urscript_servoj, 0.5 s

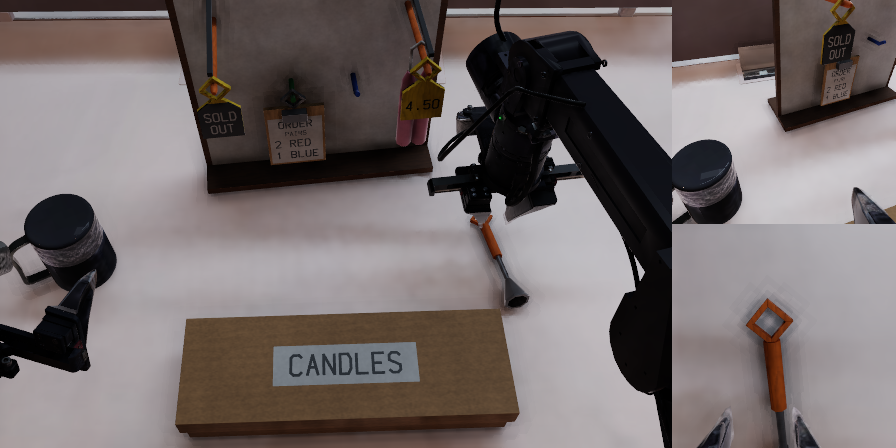R joints 15 140 137 -79 2 9, 481 -171 66, 9 0 -100, 12 -99 1, 32. L joints 1 42 28 0 15 4, 309 264 217, 93 -24 -27, -25 -97 0, 86. Camera 4 -1 721, 58 2 -82, 2 -100 -1
servoj([0.2570, 2.4394, 2.3851, -1.3796, 0.0282, 0.1592]) # right
rq_move(165) # right
servoj([0.0182, 0.7393, 0.4809, -0.0005, 0.2623, 0.0623]) # left
rq_move(10) # left

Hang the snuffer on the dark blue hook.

servoj([0.2490, 2.5599, 2.6028, -1.5286, 0.0063, 0.1451]) # right
rq_move(164) # right
rq_move(9) # left
